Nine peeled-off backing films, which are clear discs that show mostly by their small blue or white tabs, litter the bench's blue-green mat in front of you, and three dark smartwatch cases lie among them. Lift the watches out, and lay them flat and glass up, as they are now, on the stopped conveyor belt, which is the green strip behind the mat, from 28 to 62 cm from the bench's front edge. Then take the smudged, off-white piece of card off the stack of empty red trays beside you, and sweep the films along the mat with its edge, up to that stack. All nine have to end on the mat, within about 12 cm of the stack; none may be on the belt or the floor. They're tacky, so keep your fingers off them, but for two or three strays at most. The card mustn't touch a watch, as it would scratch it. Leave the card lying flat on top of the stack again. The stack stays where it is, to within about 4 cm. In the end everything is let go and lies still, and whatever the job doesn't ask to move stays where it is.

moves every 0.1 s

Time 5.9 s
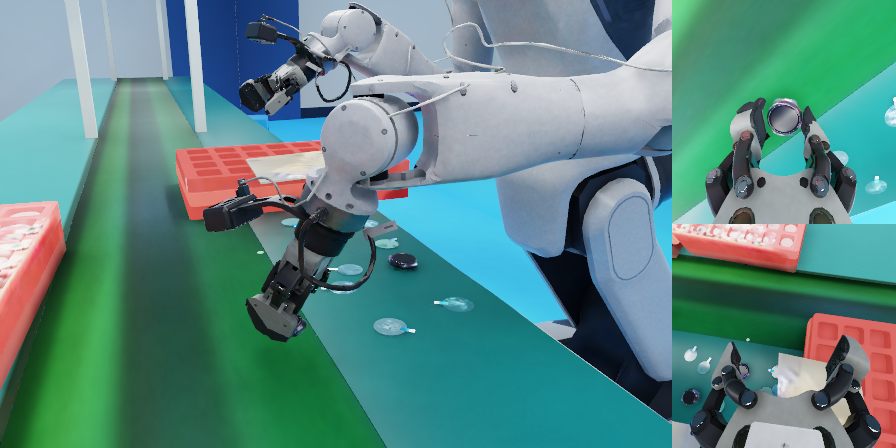C520 R458538504427556461452498588121e570535556 L481585392458590512537505593044e585516391

L490512493
L493513494
L494509495
L495507496
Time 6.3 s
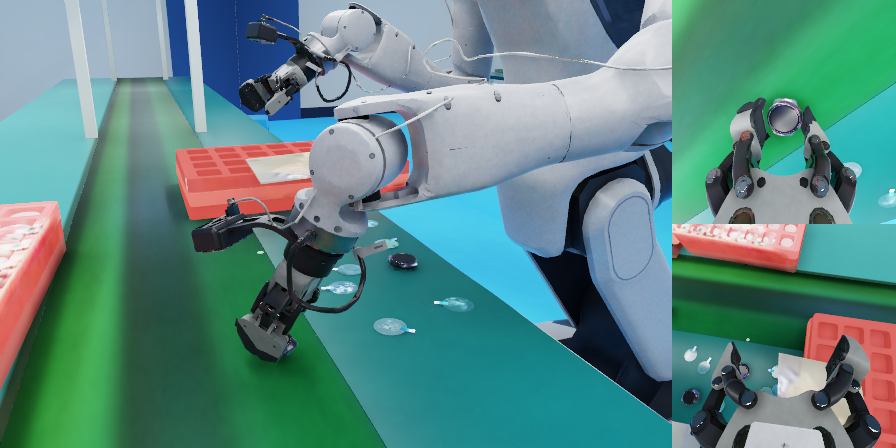C520 R458538504427556461452498588121e570535556 L479590389458590512536505593044e581515392

L496506497
L496505497
L496504498
L496503498
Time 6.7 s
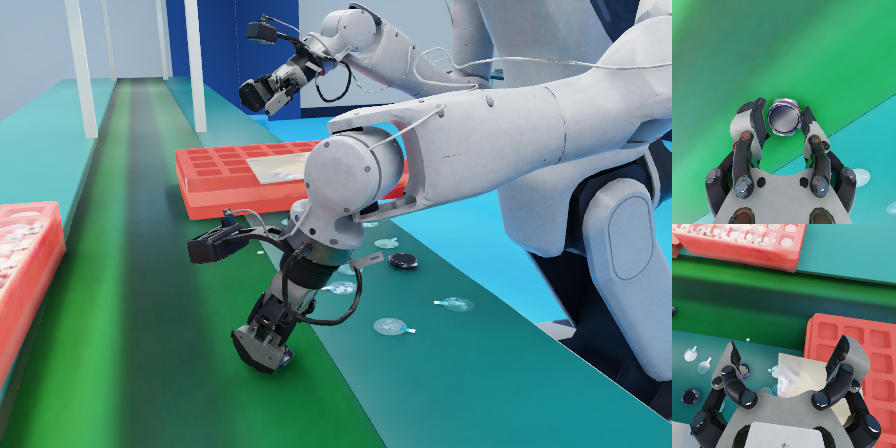C520 R458538504427556461452498588121e570535556 L478592388458590512536505593044e579514392

L496504498500500501490
L496502498
L498501499500500500525
L500501500500500500525
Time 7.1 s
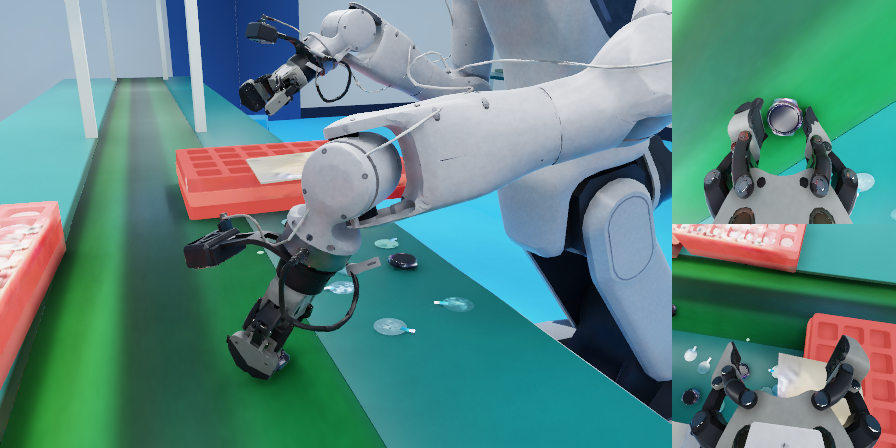C520 R458538504427556461452498588121e570535556 L477593387457590512536505593057e578514393

L500500501500500500518
hold
hold
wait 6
L505481508
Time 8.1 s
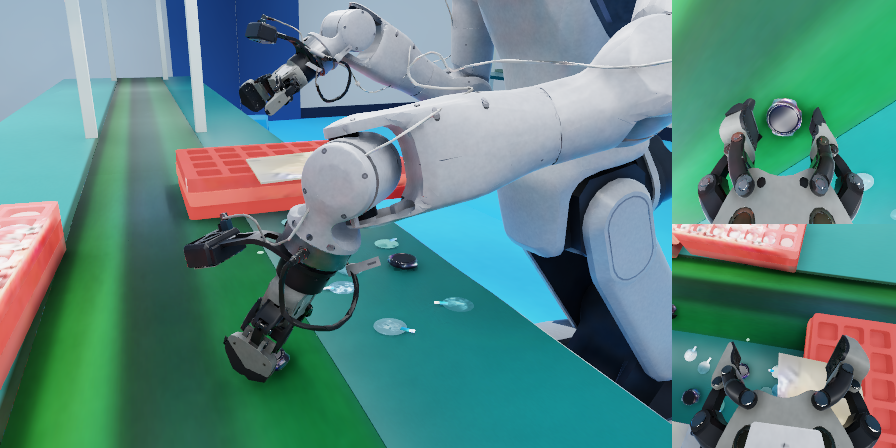C520 R458538504427556461452498588121e570535556 L478592388458590512536505593067e579514392

L511462516
L515468523
L519486526
L524497530
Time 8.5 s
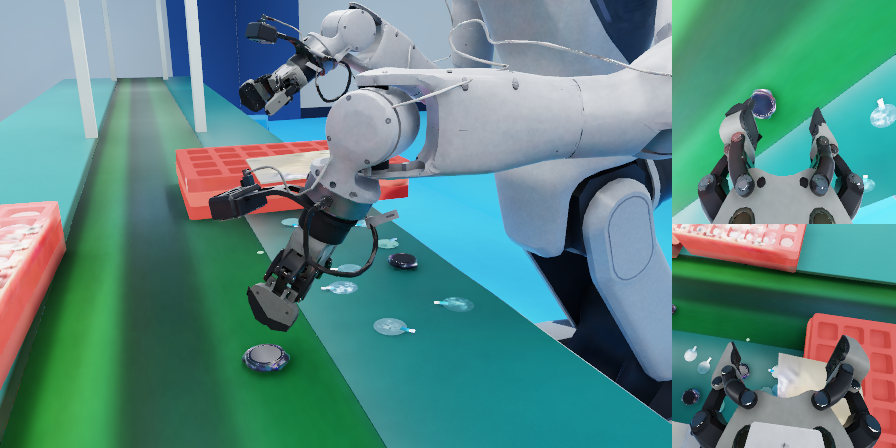C520 R458538504427556461452498588121e570535556 L484582398457590512536505593067e588518391

L515498518
L514500518500502500500
L518501523
L523502531
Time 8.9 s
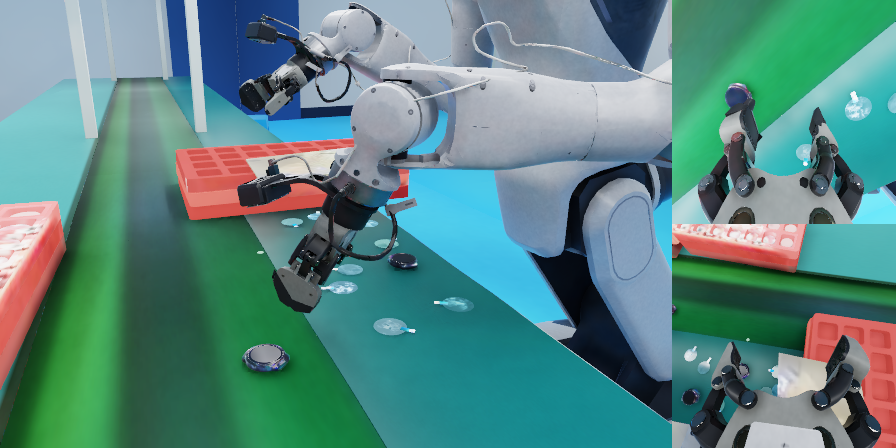C520 R458538504427556461452498588121e570535556 L489581405457589512537505593067e594521393

L516502520
L515502519500502500500
L518501523
L524502531500502499500
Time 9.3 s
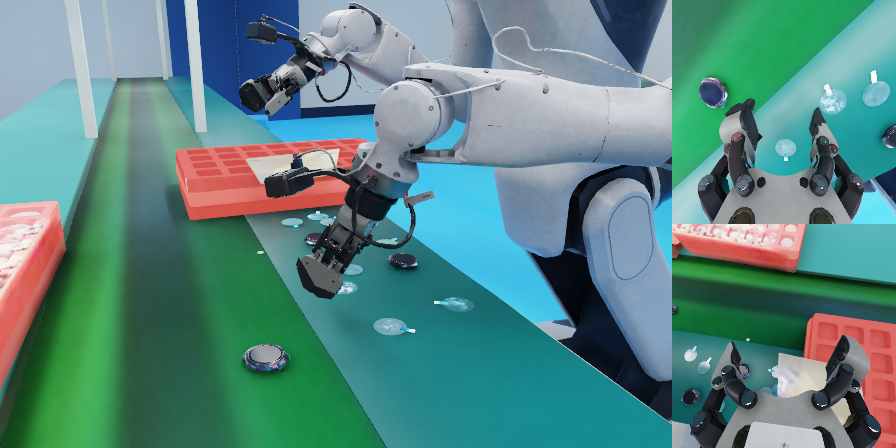C520 R458538504427556461452498588121e570535556 L495582415457589512538505592067e600523394

L516502520
L515502520
L518501524500501500500
L523502533501503500500
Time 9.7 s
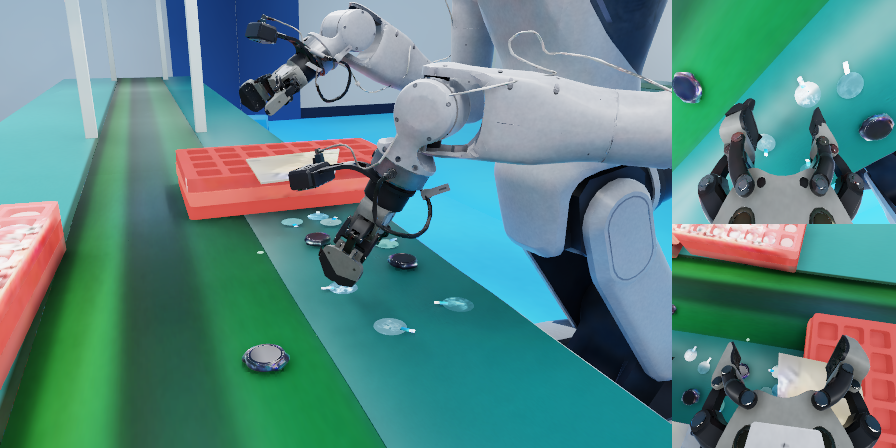C520 R458538504427556461452498588121e570535556 L502582424457590513539505592067e605524396

L515501521
L515501521
L518501525500501500500
L523502533
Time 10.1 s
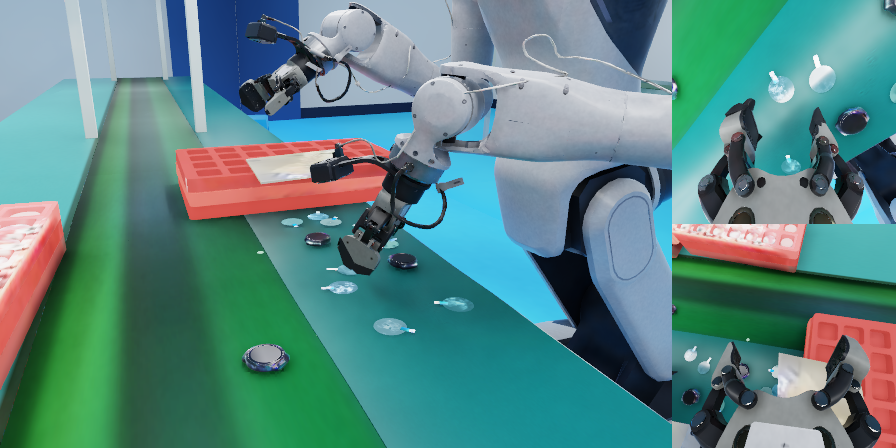C520 R458538504427556461452498588121e570535556 L510582435457589514541505591067e610526399

L515501521
L515501521500502499500e505500500
L518501525e507500501
L522501530
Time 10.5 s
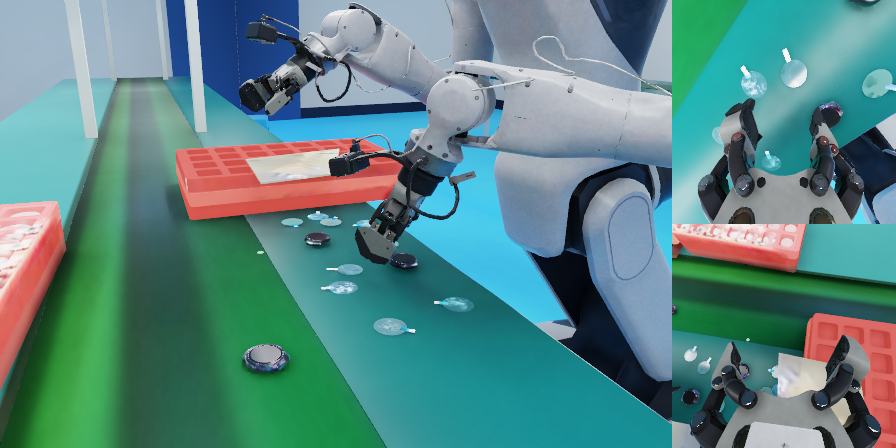C520 R458538504427556461452498588121e570535556 L515582443458590514541505591067e612526400

L516501521500502500500
L512501518
L511501515
L511501517
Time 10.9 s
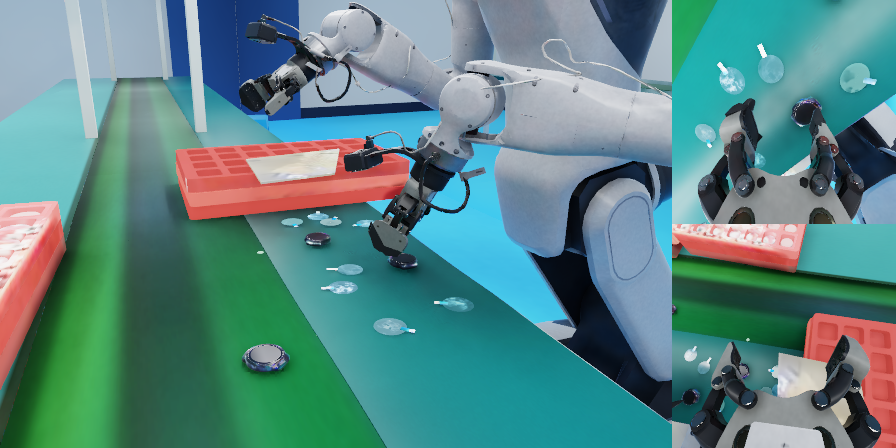C520 R458538504427556461452498588121e570535556 L521583451458590515543505590067e616527403

L509501513
L508500511
L507500509
L505501507
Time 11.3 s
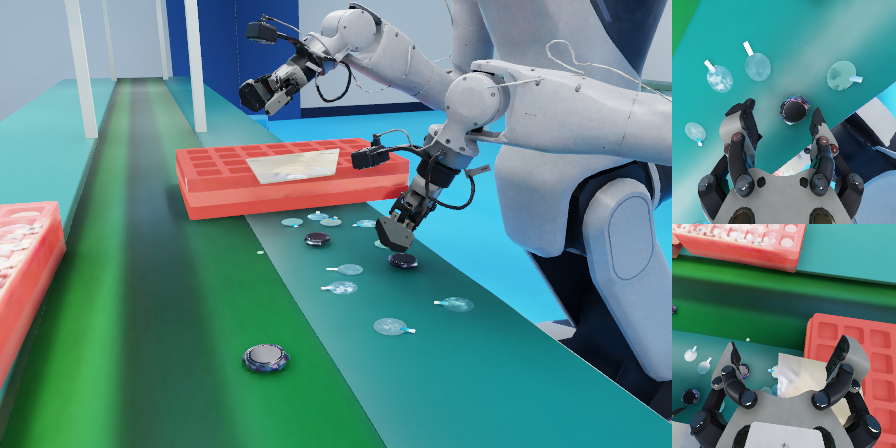C520 R458538504427556461452498588121e570535556 L524583455458590515543505590067e617527404

L504501506e499499497
L505500506e499499497
L504500506
L503500504
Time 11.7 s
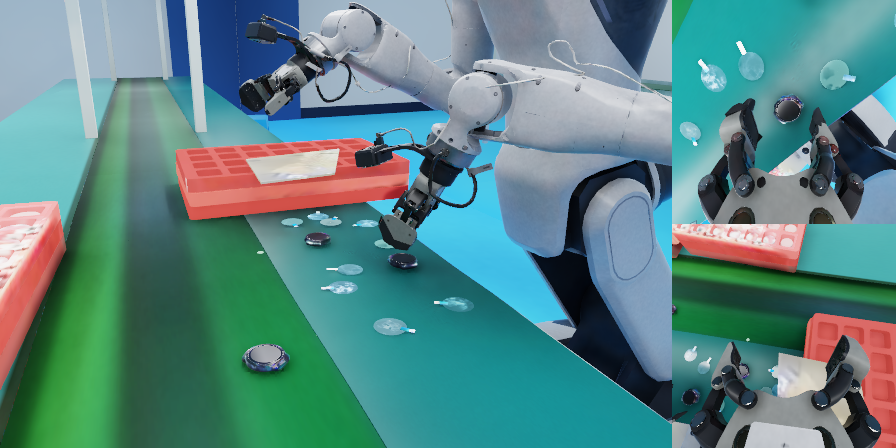C520 R458538504427556461452498588121e570535556 L525583457458590515543505590067e617527404

L502501502
hold
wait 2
L501508501
L501515501
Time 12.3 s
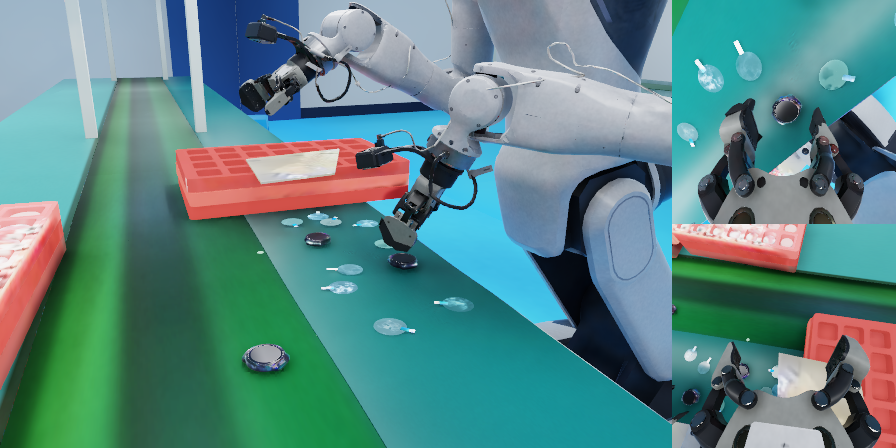C520 R458538504427556461452498588121e570535556 L526584458458589515543505590067e617527404

L501517501
L501513501
L500510501
L501509501
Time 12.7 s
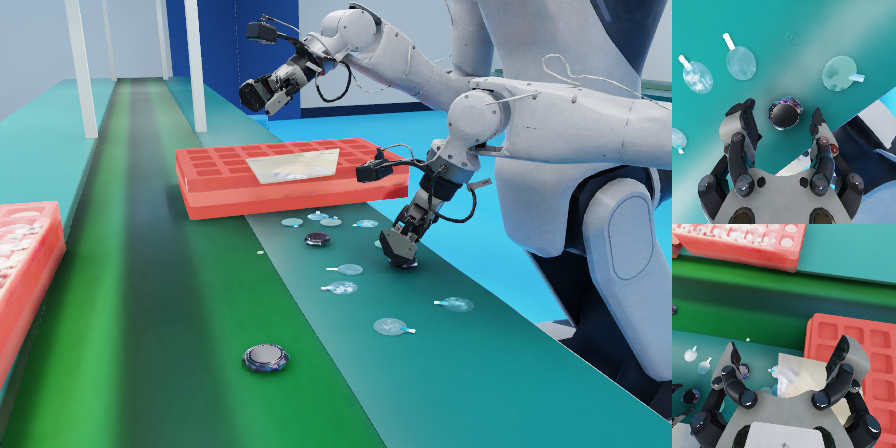C520 R458538504427556461452498588121e570535556 L526589458458590515543505590067e617528405

L500508501
L500508501
L500508500
L500507500
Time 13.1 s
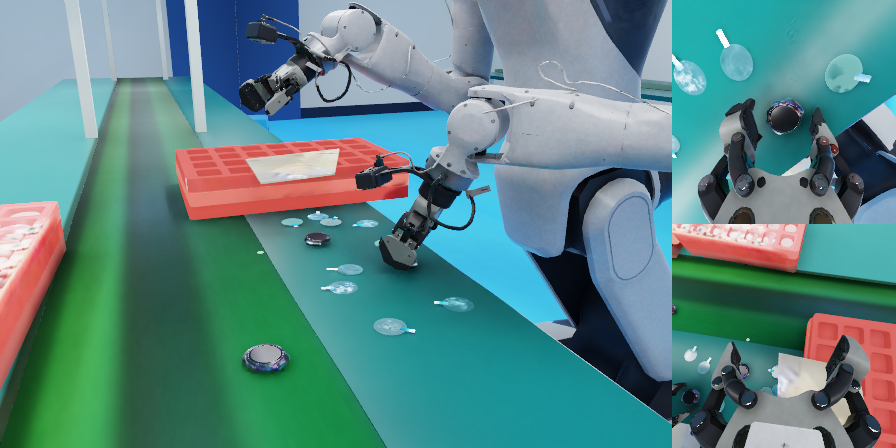C520 R458538504427556461452498588121e570535556 L526592458458590515543505590067e617528405

L501504500500501500464
L501501501500501500464
L501500500500501500475
L501501500500500500483
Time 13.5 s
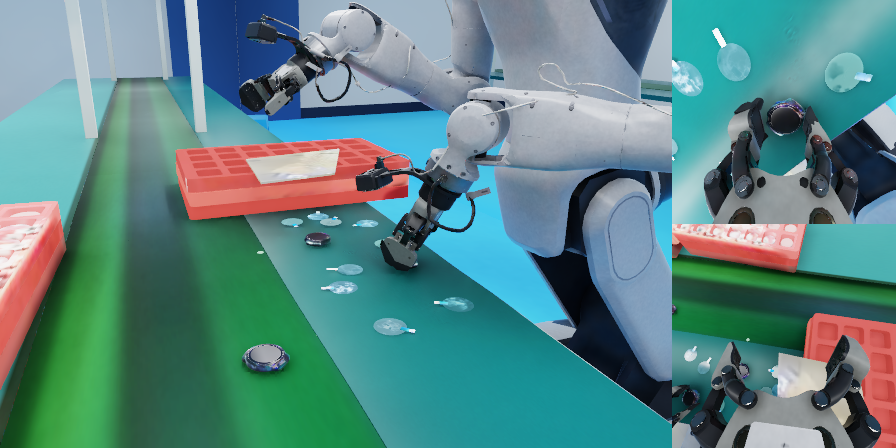C520 R458538504427556461452498588121e570535556 L526592458458590515544505590049e617528405

L500501500500500500483
L500500500500500500483
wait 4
L494482494
L487463488
L474467479
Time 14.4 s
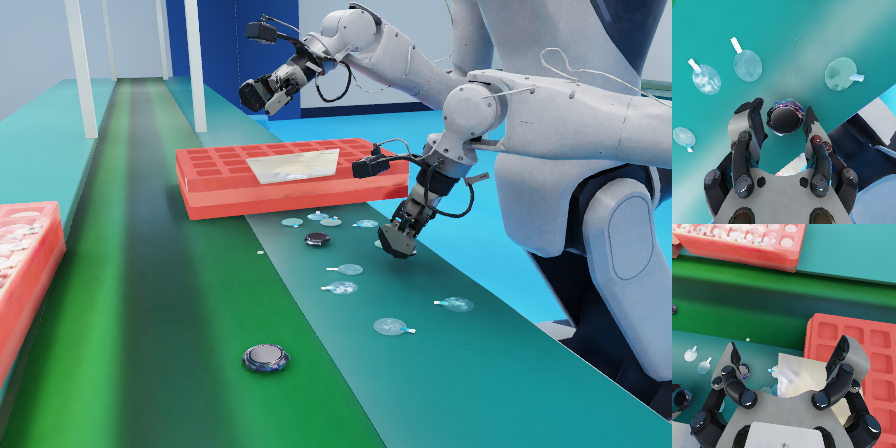C520 R458538504427556461452498588121e570535556 L523585456459590516544504590049e615527404

L470483475
L471493472
L471496472499498500490
L470498472500497500490
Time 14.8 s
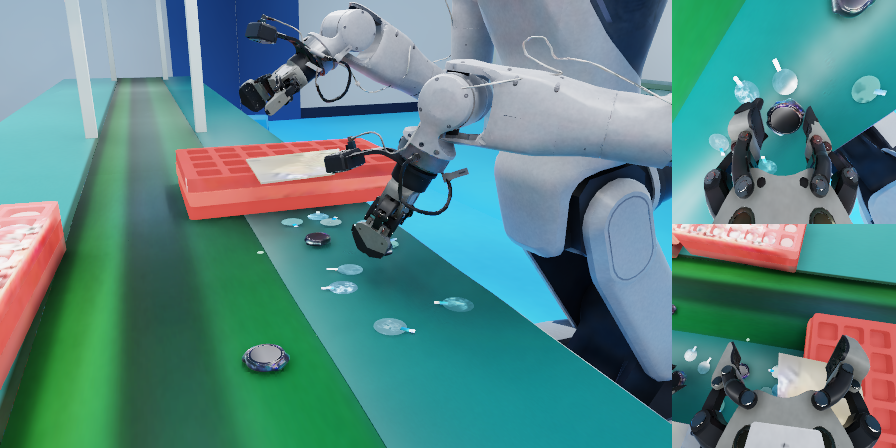C520 R458538504427556461452498588121e570535556 L513582446459590515544504590049e608527401

L470499473
L469499474500497501490
L469499474499497501490
L470498475e479494492
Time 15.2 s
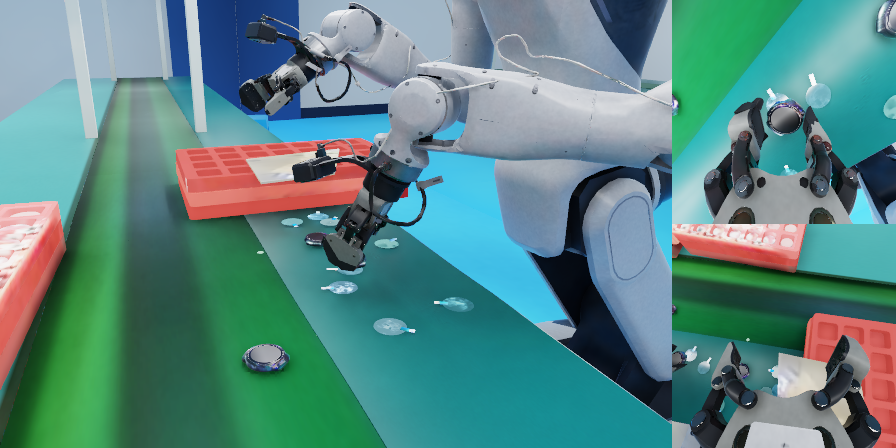C520 R458538504427556461452498588121e570535556 L502583436459590514541505591049e601525399

L470498474500498501490e478493492
L470498472500497501490
L471499473
L470498475
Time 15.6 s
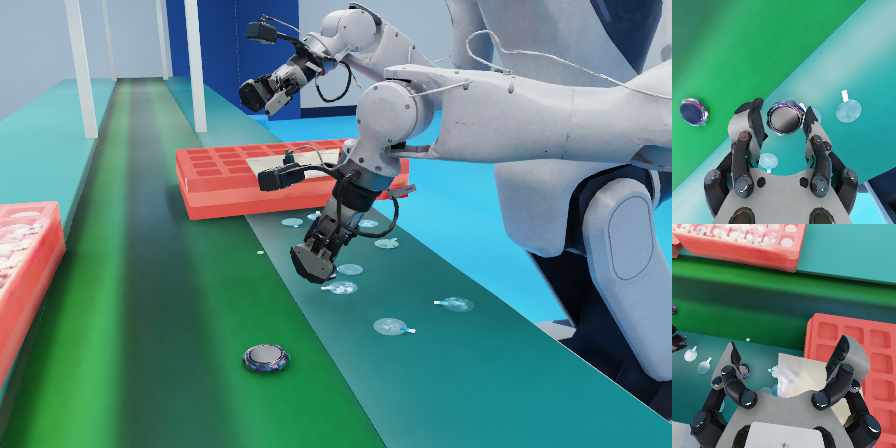C520 R458538504427556461452498588121e570535556 L491583426458590513540505592049e592523397

L470498474500498500490
L470497474500497500490
L470499475
L471501476500498501490
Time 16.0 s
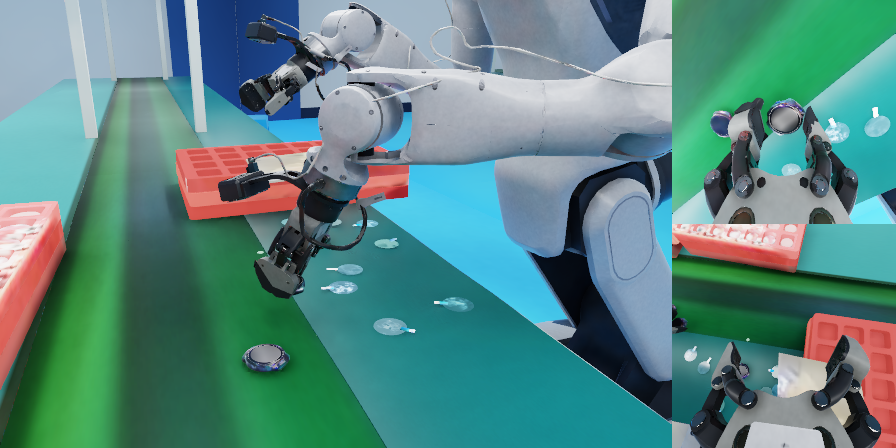C520 R458538504427556461452498588121e570535556 L480584416458590512538505592049e583519397

L474502478
L481500485
L488506490
L491511494
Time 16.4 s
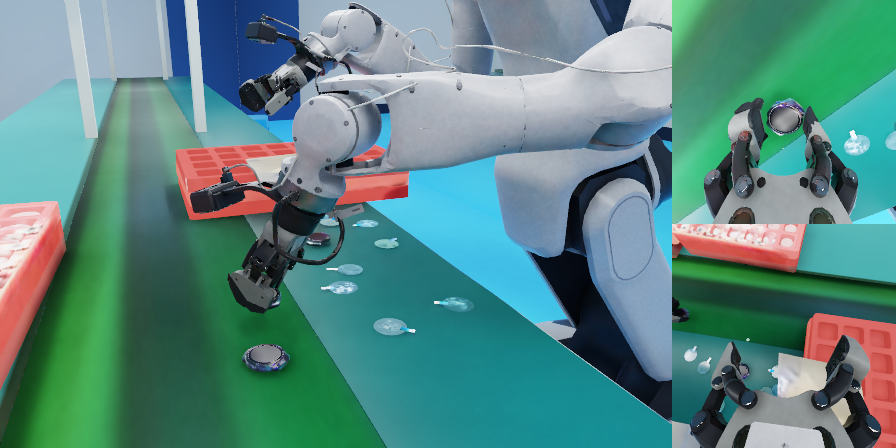C520 R458538504427556461452498588121e570535556 L473586410457590512537505593049e577517398

L494513495
L494509497
L495507497
L495506498
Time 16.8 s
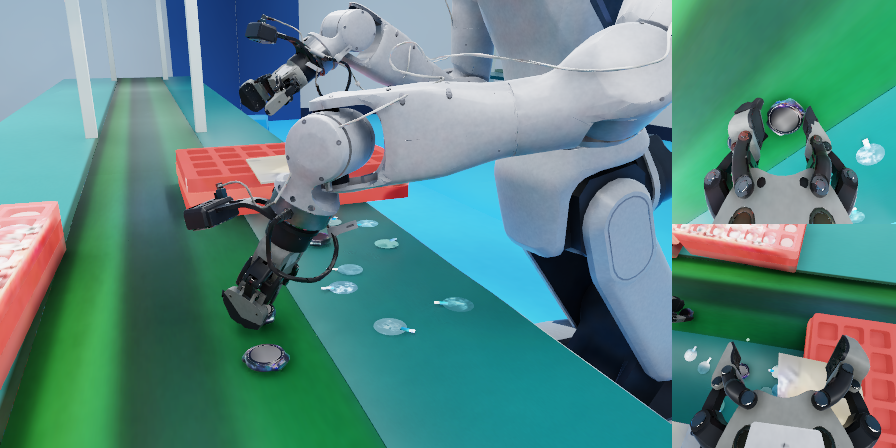C520 R458538504427556461452498588121e570535556 L472590408458590512536505593049e575516399

L496505499
L496504499
L496504498
L496504498
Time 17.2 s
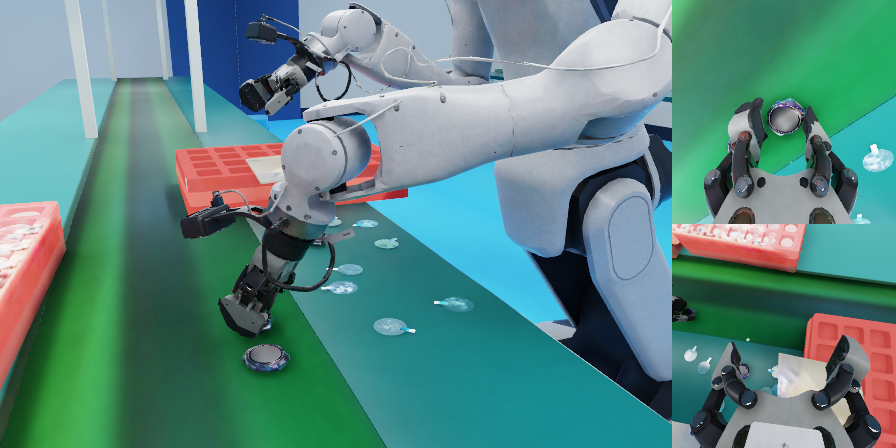C520 R458538504427556461452498588121e570535556 L470592407458590512537505593049e573515399

L497502500500499500520
L499501501500499500520
L500500501500500500516
hold
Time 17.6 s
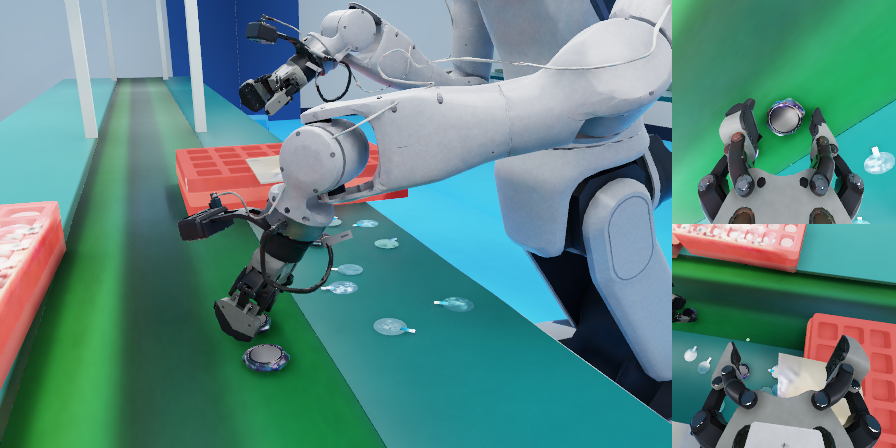C520 R458538504427556461452498588121e570535556 L470593407458590512536505593067e572515400

hold
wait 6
R500495500 L501487506
R500490500 L503473512
R499486500 L501469514
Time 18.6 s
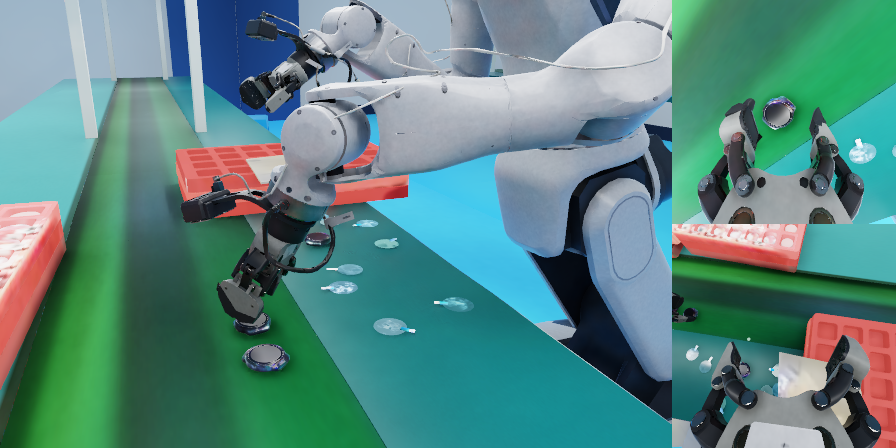C520 R458536504428557461452498588121e569535556 L471586411458590511536505593068e574516399

R499486500 L504480521
R499486501 L507490530501501501500
R499486500 L509494535
R498486501 L509497536500503500500
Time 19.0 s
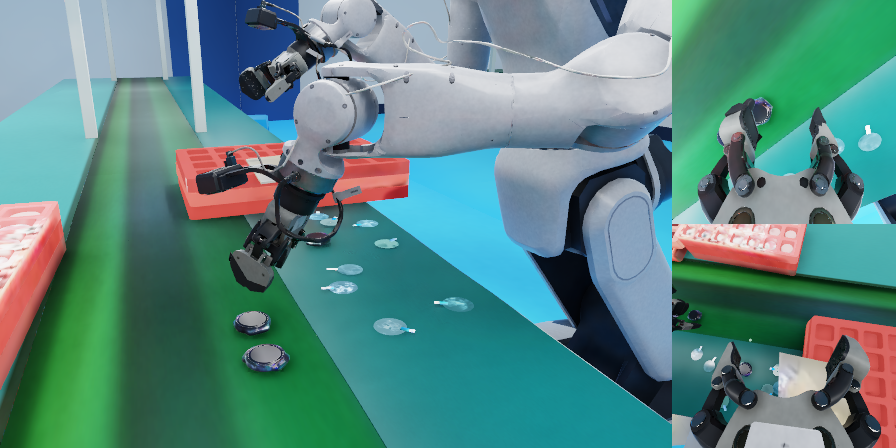C520 R458532504428557461452498588121e566535555 L474582421457590512537505593068e577518401

R499485500 L509500537500503500500
R499486501 L509501537500503500500
R499486500e489498506 L510501537501503500500
R499486501e488497508 L509500537501503500500
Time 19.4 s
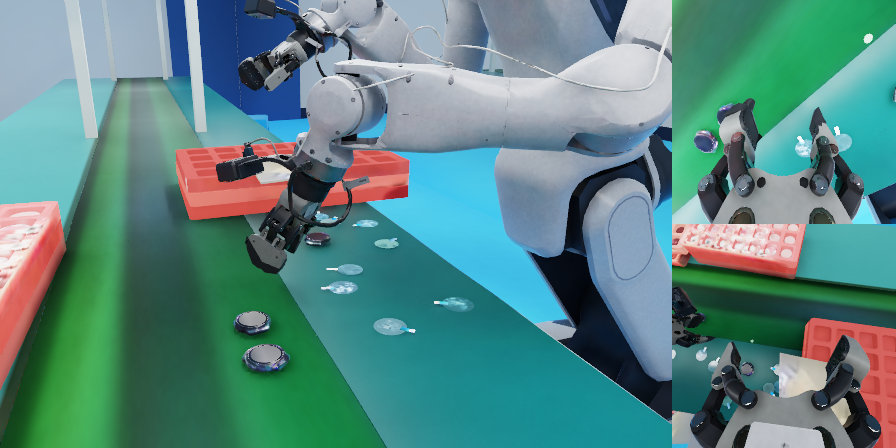C520 R458527505427557461452499588121e563535556 L477582435458590514540505591068e579521405

R499486500 L509501536500503500500
R499486499 L509501537500504500500
R499486499 L510501538500504500500
R500486499e487496509 L509500536501503500500
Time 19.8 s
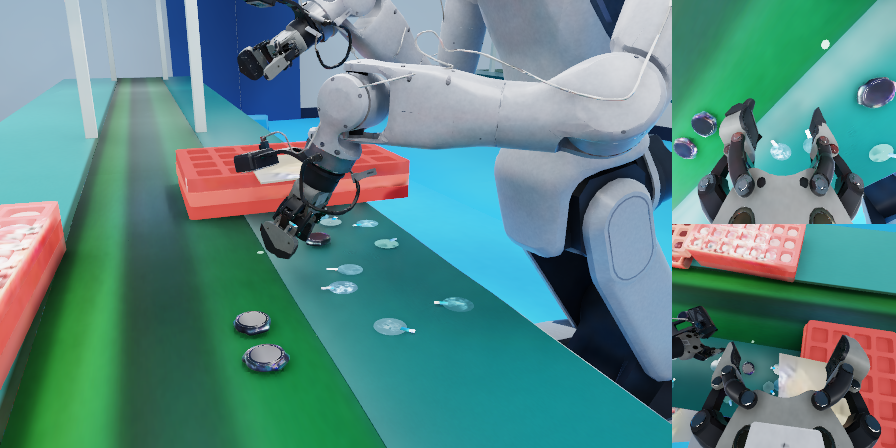C520 R458522505427557461452499588121e559535557 L481582450458590515544505590068e579523410

R500491499e490496513 L509500537501503500500
R500496499 L509500537500503500500
L510500537500503500500
L509500537500503500500
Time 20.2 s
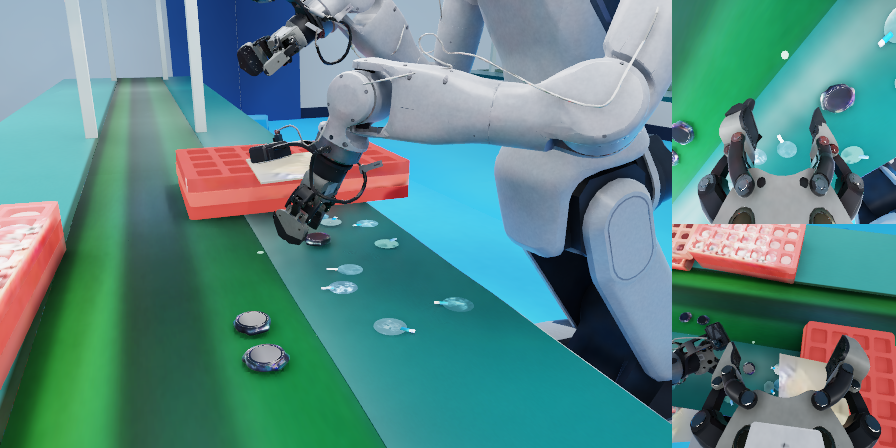C520 R458521505427557462452498588121e557534560 L484582464459590517547505588068e579524416

Re496496512 L509501536500503500500
Re495495515 L509501534
L507502521501502499500
L505501517
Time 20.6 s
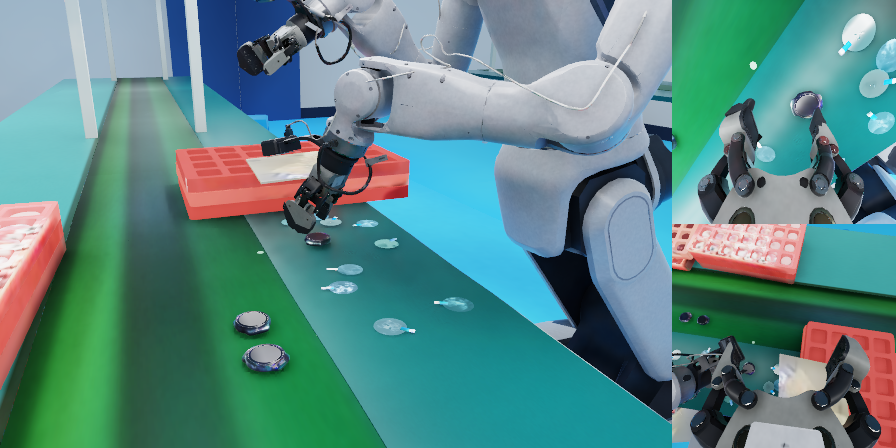C520 R458521504427557461452498588121e556533563 L487582475459590518550505586068e579525421

L504501516
Re495494514 L505500518
Re494493517 L504501514
L503501511500501500500
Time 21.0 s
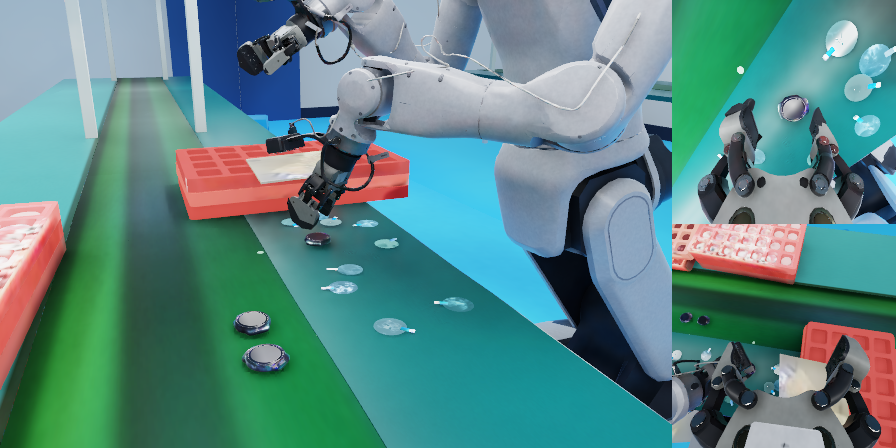C520 R458521504427556461452498588121e555531566 L488582480460590519550505586068e578525424

L503501509
L502501507
Re495494514 L502501507
Re495493516 L502501508
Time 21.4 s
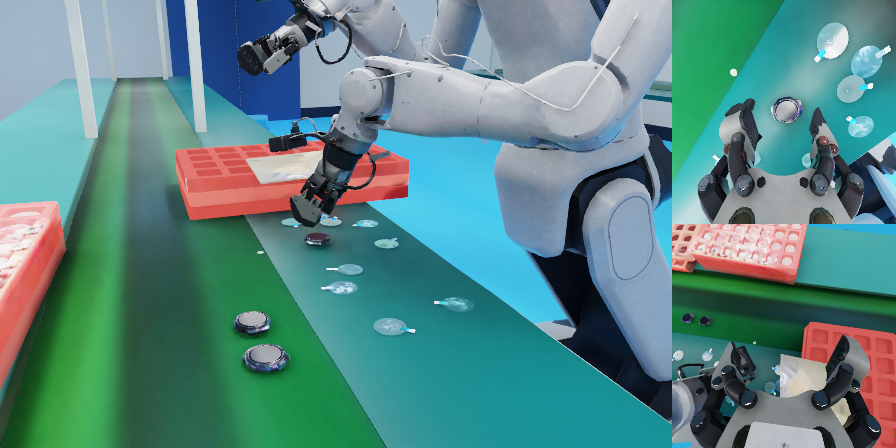C520 R458521504427556461452498588121e554531568 L489582483460590519551505586068e578525425

L502501508
L501500505e496498499
L500500502e496498497
Re497496508
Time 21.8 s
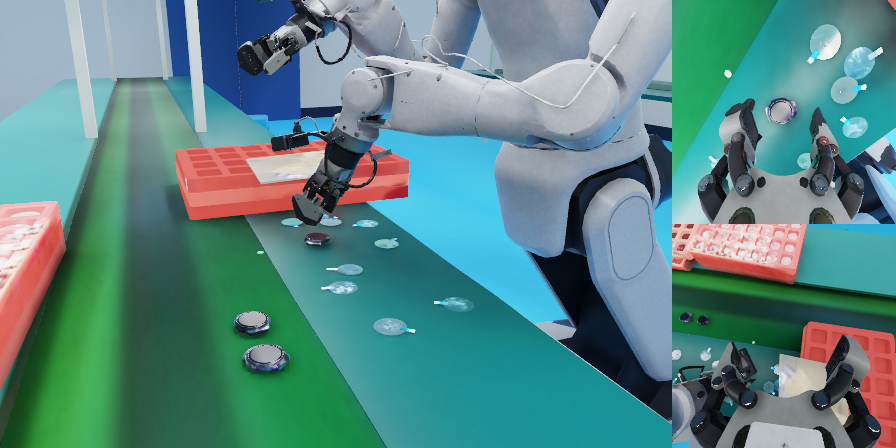C520 R458521504427556461452498588121e554530570 L490582485460590519551504586068e577525426

Re497496507
hold
hold
hold
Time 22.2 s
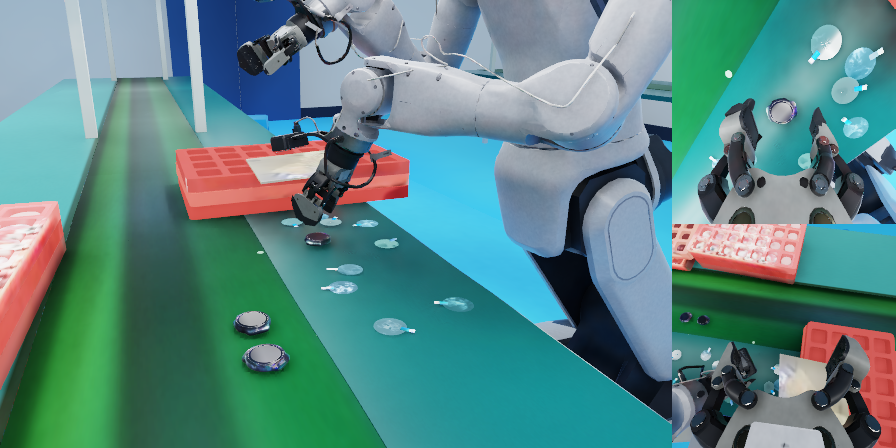C520 R458521504427557461452498588121e553529571 L490582485460590519551504586068e577525425

hold
hold
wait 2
L500508499
L500515498
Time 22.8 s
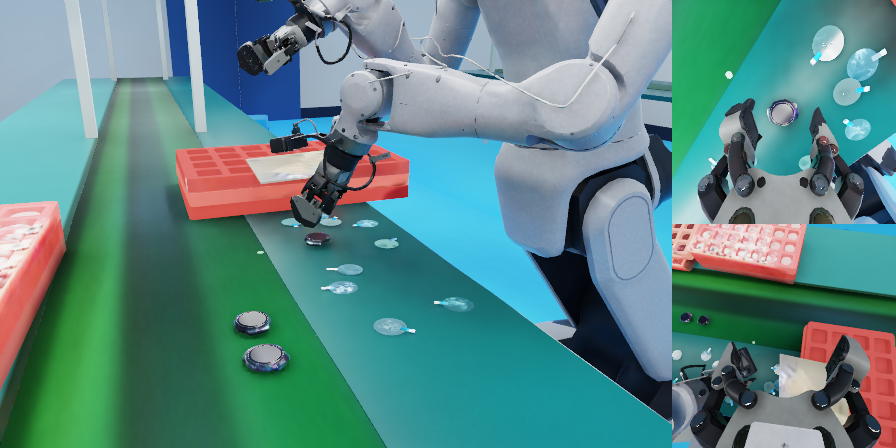C520 R458521504427556461452498588121e553529571 L489584485459589519551505586068e577525425

L502517498
L502514499
L502510499
L502508500
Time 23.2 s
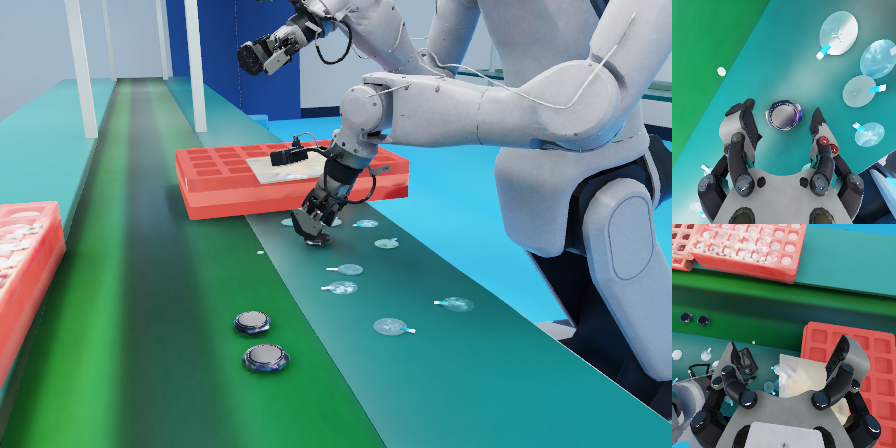C520 R458521504427556461452498588121e553529571 L489589484459589519551505586068e578525426

L501508500
L501508500
L501507501
L501506502
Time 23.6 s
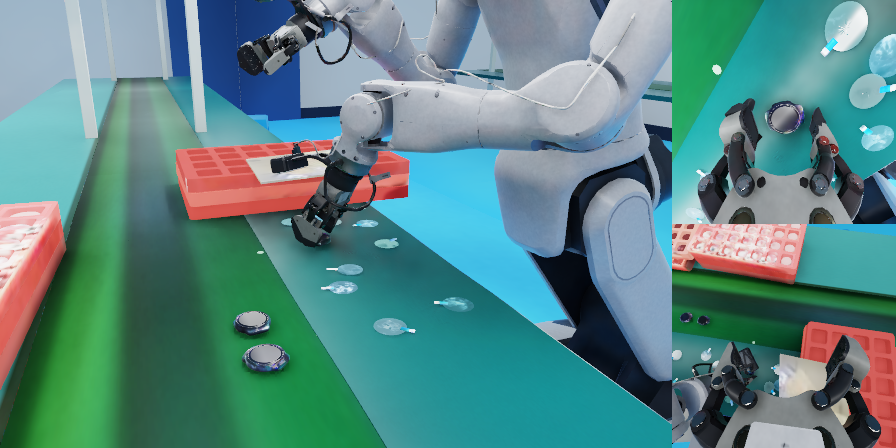C520 R458521504427556461452498588121e553529571 L489592483460589519551505586068e578525426

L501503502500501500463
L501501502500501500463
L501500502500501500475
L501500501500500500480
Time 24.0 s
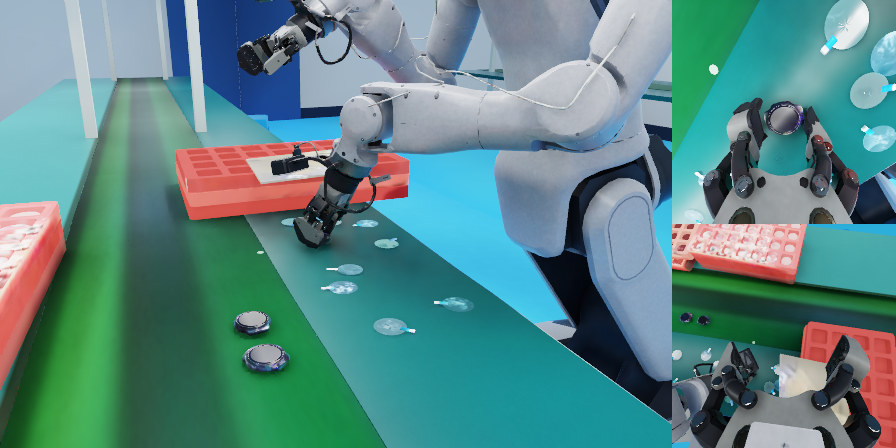C520 R458521504427556461452498588121e553529571 L489593483460590519551505586051e578525426

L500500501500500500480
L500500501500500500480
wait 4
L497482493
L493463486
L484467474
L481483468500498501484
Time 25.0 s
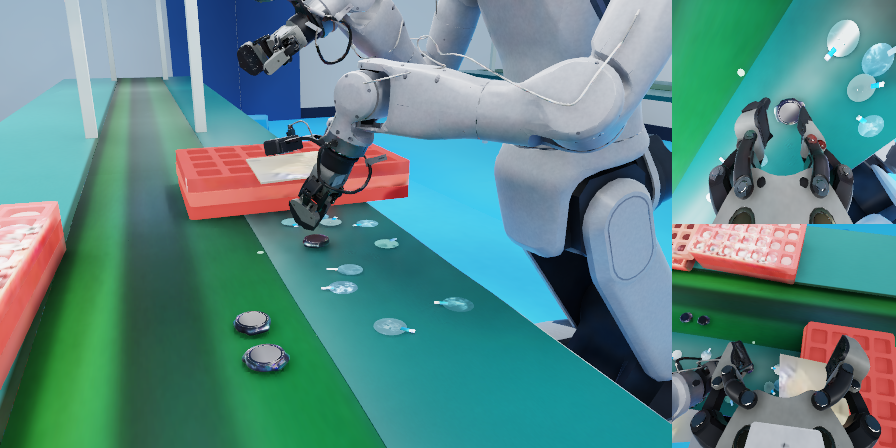C520 R458521504427556461452498588121e553529571 L487583479460589520552504585034e577524422

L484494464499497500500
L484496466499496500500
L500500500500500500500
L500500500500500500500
